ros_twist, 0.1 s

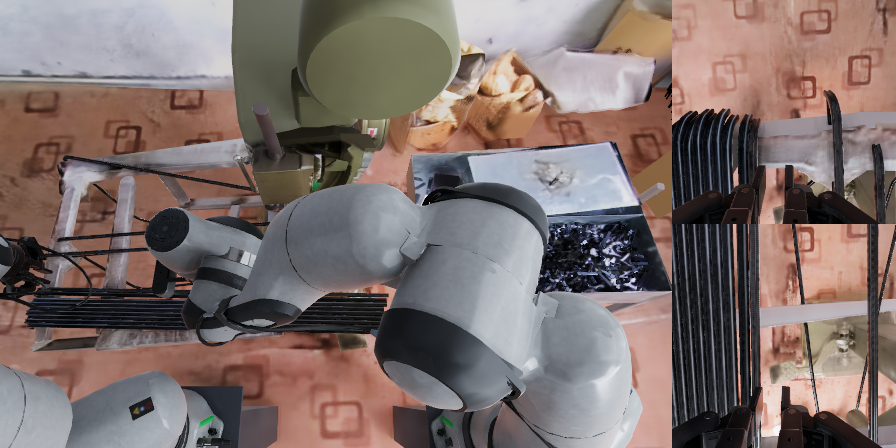R 290 222 218, 4 0 -100, 100 -1 4, 19. L 304 635 213, 2 0 -100, 100 -2 2, 19. Camera 55 -19 1130, 38 0 -92, 0 -100 0

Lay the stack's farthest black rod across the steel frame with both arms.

right_twist: {linear: {x: -0.011, y: -0.001, z: -0.002}, angular: {x: 0.00, y: 0.00, z: 0.00}}
right_gripper: {position: 0.019}
left_twist: {linear: {x: -0.006, y: 0.002, z: 0.003}, angular: {x: 0.00, y: 0.00, z: 0.00}}
left_gripper: {position: 0.019}
